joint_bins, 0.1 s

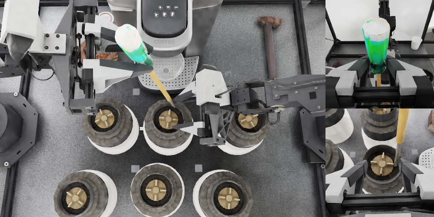R joints 0 -10 41 0 5 0, 0 -19 181, -1 81 -58, 100 0 -1, 50. L joints 3 -26 23 -2 14 2, 16 31 430, 4 -98 -18, -100 -4 -1, 23. Camera -163 -2 805, 27 2 -96, 0 -100 -2

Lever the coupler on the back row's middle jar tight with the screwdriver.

128 129 129 125 126 131 179 127 128 130 128 126 128 0
